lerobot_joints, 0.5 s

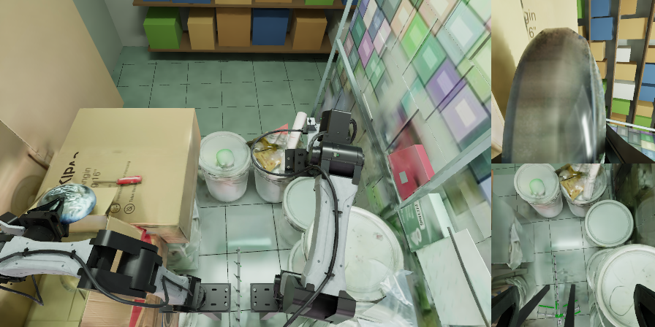R joints -12 76 97 -81 -7 -9, 283 -173 446, 51 1 -86, -1 -100 -2, 91. L joints 85 99 87 -66 67 -11, 185 463 388, 92 0 -39, 39 -5 92, 39. Camera -94 1 1041, 54 -2 -84, -1 -100 2
{"right_j1.pos": -11.8, "right_j2.pos": 76.2, "right_j3.pos": 97.3, "right_j4.pos": -81.0, "right_j5.pos": -6.5, "right_j6.pos": -8.9, "right_grip.pos": 92, "left_j1.pos": 84.7, "left_j2.pos": 98.9, "left_j3.pos": 87.5, "left_j4.pos": -65.8, "left_j5.pos": 66.7, "left_j6.pos": -11.0, "left_grip.pos": 39}

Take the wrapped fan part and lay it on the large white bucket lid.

{"right_j1.pos": -13.1, "right_j2.pos": 73.9, "right_j3.pos": 87.0, "right_j4.pos": -66.1, "right_j5.pos": -15.2, "right_j6.pos": 4.3, "right_grip.pos": 72, "left_j1.pos": 71.4, "left_j2.pos": 91.5, "left_j3.pos": 77.8, "left_j4.pos": -46.3, "left_j5.pos": 63.7, "left_j6.pos": -33.1, "left_grip.pos": 29}
